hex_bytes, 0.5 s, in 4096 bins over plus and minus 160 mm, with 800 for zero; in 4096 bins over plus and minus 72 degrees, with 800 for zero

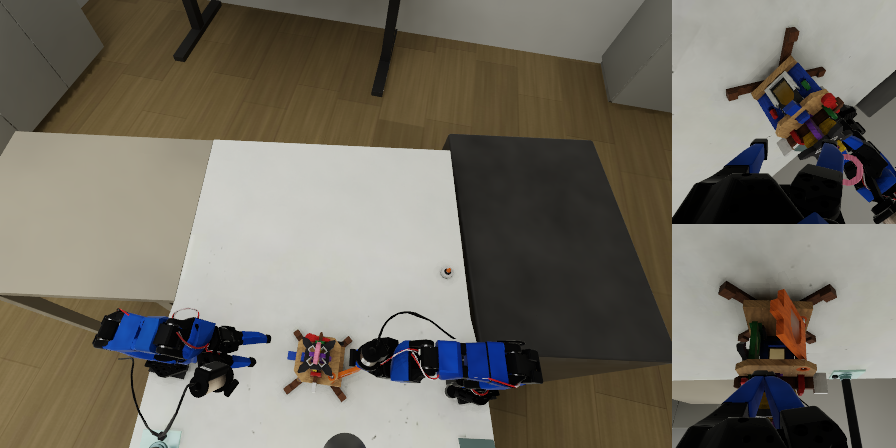R 54 710 79, -69 72 5, -8 0 -100, 0. L -134 680 95, 72 68 -10, 56 -49 66, 45. Camera 824, 2 88 47, 100 -2 0

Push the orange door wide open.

9567A193482D85E833FFF800800800800800800989
